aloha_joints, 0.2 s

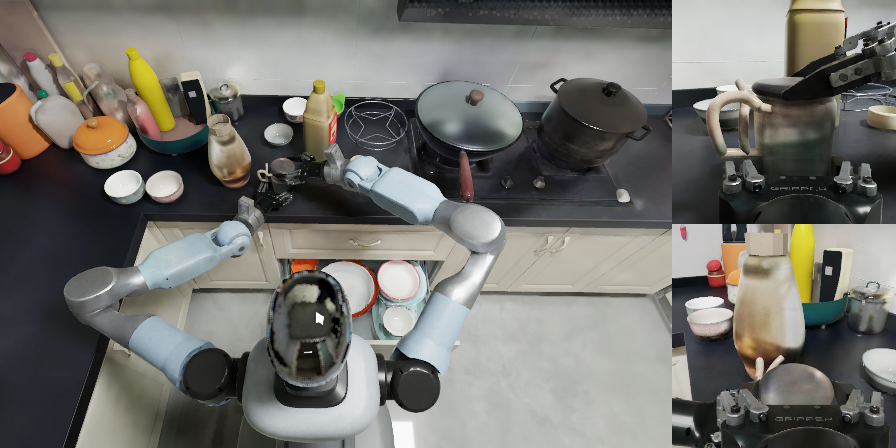R joints -119 -62 89 84 110 -7 -16, 636 129 109, 41 83 -38, 90 -44 1, 78. L joints 146 28 -108 -113 -90 -1 -26, 646 120 28, 89 -42 -19, -42 -91 -1, 69. Camera -157 -27 980, 55 -2 -83, 1 -100 3
[2.556, 0.492, -1.884, -1.975, -1.572, -0.021, -0.461, 0.66, -2.079, -1.087, 1.545, 1.468, 1.921, -0.131, -0.280, 0.76]

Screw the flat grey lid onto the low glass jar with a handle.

[2.567, 0.532, -1.890, -2.018, -1.589, -0.042, -0.633, 0.27, -2.064, -1.074, 1.550, 1.538, 1.963, -0.137, -0.164, 1.00]
